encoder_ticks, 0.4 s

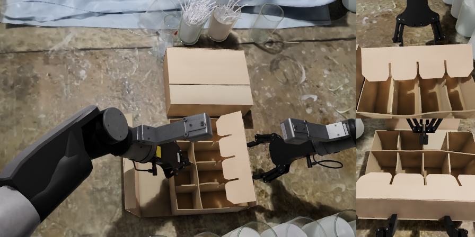R joints 65 63 -93 -88 40 2 50, 394 -161 84, 3 67 -74, 100 -5 -1, 70. L joints -56 40 83 -85 -33 15 -46, 408 1 72, -2 -70 -72, -100 4 -1, 1. Camera 163 192 859, 40 -21 -89, -14 -97 17
2782,2765,985,1043,2504,2075,2612,70,1412,2498,2988,1086,1678,2220,1525,1

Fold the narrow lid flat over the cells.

2788,2752,986,1026,2498,2103,2597,70,1412,2497,2989,1088,1678,2222,1523,0
